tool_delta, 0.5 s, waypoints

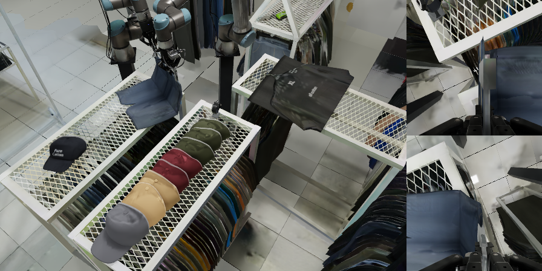R -304 1085 1533, 21 94 -25, 85 -5 52, 8. L -200 1114 1357, 5 100 -1, -86 4 -50, 8. Camera 1309, -2 77 63, 100 3 0

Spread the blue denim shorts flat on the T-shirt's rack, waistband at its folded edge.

R500500500500500500492 L500499502500500500492
